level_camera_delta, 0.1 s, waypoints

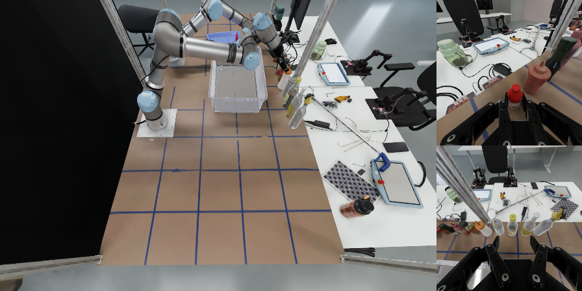R 388 663 904, 64 77 0, 1 0 -100, 75. L 501 941 1509, 59 64 -49, -64 0 -77, 31. Camera 995, -1 87 49, 100 1 0

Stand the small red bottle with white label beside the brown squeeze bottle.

R500501500500500500501 L500501501500500500469
